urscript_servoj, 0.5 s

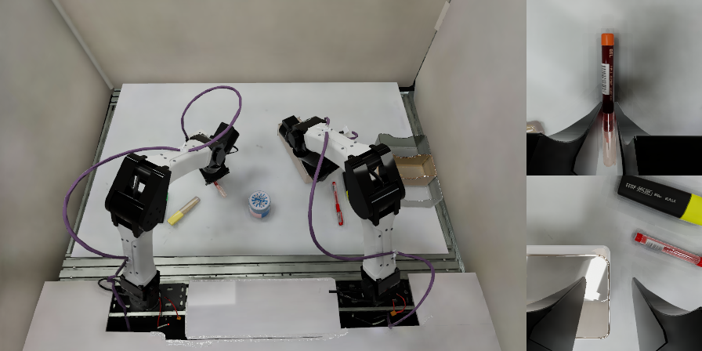R joints 27 118 90 -66 35 97, 364 -195 52, 20 -55 -81, -93 -36 1, 46. L joints -30 114 77 -40 -24 -59, 368 153 20, 38 27 -88, 55 -84 -2, 10. Camera -158 -5 929, 50 -1 -86, -2 -100 0
servoj([0.4754, 2.0629, 1.5637, -1.1548, 0.6140, 1.7013]) # right
rq_move(111) # right
servoj([-0.5216, 1.9829, 1.3406, -0.6973, -0.4187, -1.0240]) # left
rq_move(224) # left

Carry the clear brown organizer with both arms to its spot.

servoj([0.4755, 2.0631, 1.5637, -1.1652, 0.6145, 1.7013]) # right
rq_move(123) # right
rq_move(255) # left
